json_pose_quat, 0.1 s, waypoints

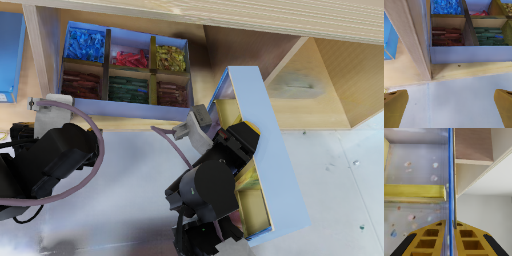R 303 -186 255, 85 -52 5, 0 9 100, 4. L 266 140 109, 81 11 -58, 20 -98 9, 93. Camera 2 1 691, 52 -16 -84, 18 -94 29
{"right": {"position": [0.303, -0.186, 0.255], "rotation": [0.645, 0.588, 0.362, 0.328], "gripper": 0.004}, "left": {"position": [0.266, 0.140, 0.109], "rotation": [0.003, -0.883, -0.109, -0.457], "gripper": 0.093}}

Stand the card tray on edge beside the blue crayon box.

{"right": {"position": [0.341, -0.168, 0.265], "rotation": [0.644, 0.592, 0.351, 0.334], "gripper": 0.000}, "left": {"position": [0.266, 0.139, 0.109], "gripper": 0.094}}
